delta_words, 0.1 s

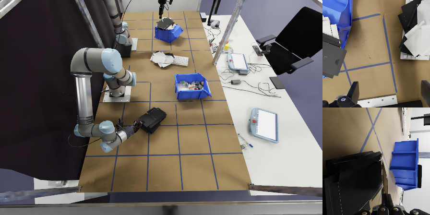R -154 905 386, 62 38 68, 25 -93 28, 1. L -8 649 1391, -9 100 3, -16 2 -99, 87. Camera 1018, -1 87 49, 100 1 0

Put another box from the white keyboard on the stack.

R left 4 down 20 near 4 tipaway 0 close 1
